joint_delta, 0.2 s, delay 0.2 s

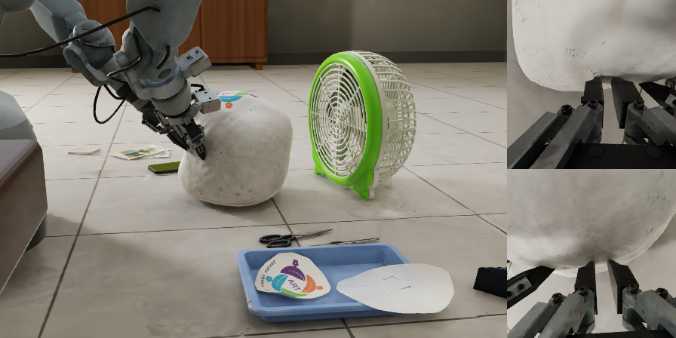R joints -10 51 -86 100 108 18 29, 377 -22 128, 47 42 -77, 14 -90 -41, 13. L joints 41 -47 52 -103 -94 -17 -39, 369 41 132, 59 -31 -75, 13 -87 47, 11. Camera -77 -1175 424, 43 86 -26, 89 -45 0

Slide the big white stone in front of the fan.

R513506516482506500496501 L496500475514504506506501
